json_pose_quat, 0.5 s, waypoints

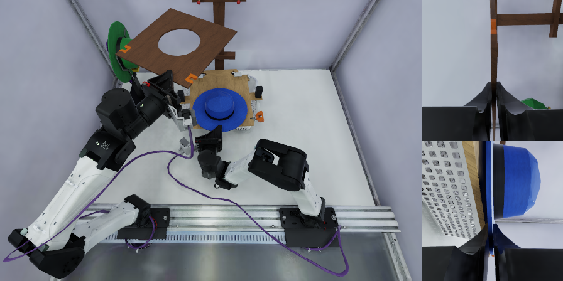R 316 19 130, 100 2 -2, 2 0 100, 4. L 306 146 423, 79 -61 -1, -1 1 -100, 5. Camera -117 18 842, 47 4 -88, 0 -100 -4
{"right": {"position": [0.316, 0.019, 0.130], "rotation": [0.491, 0.502, 0.510, 0.498], "gripper": 0.004}, "left": {"position": [0.306, 0.146, 0.423], "rotation": [0.311, -0.315, 0.638, -0.630], "gripper": 0.005}}

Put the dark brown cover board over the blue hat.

{"right": {"position": [0.316, 0.014, 0.121], "rotation": [0.488, 0.503, 0.512, 0.497], "gripper": 0.000}, "left": {"rotation": [0.306, -0.315, 0.639, -0.631], "gripper": 0.000}}
